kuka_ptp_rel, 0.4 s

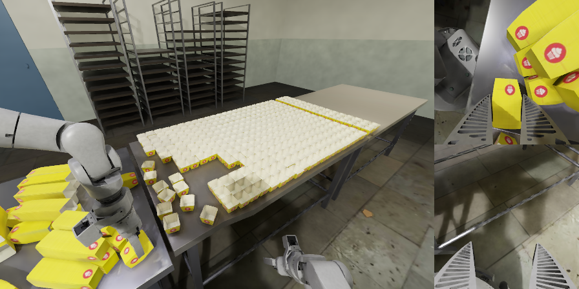R joints -68 0 1 -101 1 -55 0, 421 -235 -224, 48 0 -88, -2 -100 -1, 119. L joints -78 65 153 -124 73 -58 -17, 342 302 53, 0 1 -100, 66 75 1, 60. Base. Camera 42 27 631, 84 1 -54, 0 -100 -2

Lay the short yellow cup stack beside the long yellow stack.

L: PTP_REL {A1 -3.73, A2 0.61, A3 0.17, A4 -0.38, A5 -6.01, A6 -2.37, A7 -2.96}
L: GRIP(57.1)
